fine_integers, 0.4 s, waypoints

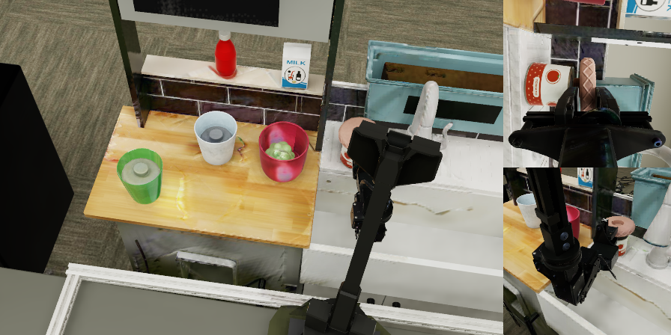R 334 -14 218, 99 15 -3, 2 8 100, 17. Camera -338 68 1091, 57 9 -82, 16 -99 0
33394,-1396,21785,10910,13733,12544,1719

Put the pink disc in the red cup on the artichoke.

33272,-1211,24032,4688,15498,7290,0
